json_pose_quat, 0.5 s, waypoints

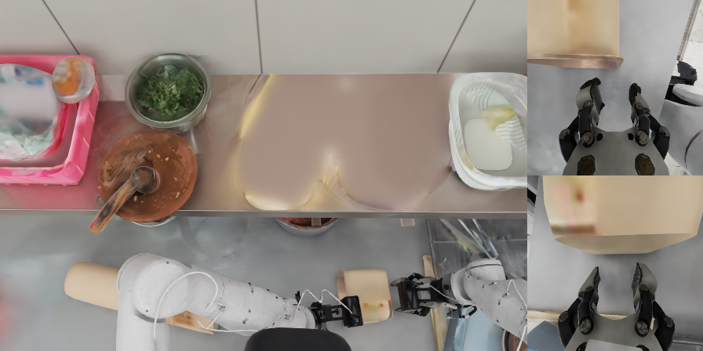R 320 -291 44, -6 71 -70, 100 8 0, 59. L 245 -111 78, 8 -49 -87, -99 -15 -1, 47. Camera 144 0 1324, 38 5 -92, 3 -100 -5
{"right": {"position": [0.320, -0.291, 0.044], "rotation": [0.284, -0.624, -0.679, -0.263], "gripper": 0.059}, "left": {"position": [0.245, -0.111, 0.078], "rotation": [0.165, 0.734, -0.629, 0.197], "gripper": 0.047}}

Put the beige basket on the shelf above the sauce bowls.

{"right": {"gripper": 0.058}, "left": {"position": [0.247, -0.158, 0.050], "rotation": [0.169, 0.732, -0.631, 0.193], "gripper": 0.048}}
